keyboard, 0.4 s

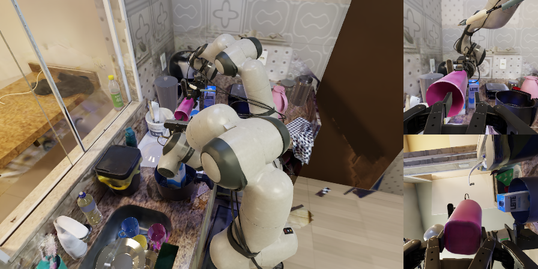R -66 697 1043, -27 3 -96, 12 99 0, 58. L -70 690 900, 18 1 98, 98 0 -18, 42. Camera 1031, 0 66 75, 100 0 0

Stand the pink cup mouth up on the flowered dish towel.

R> x40
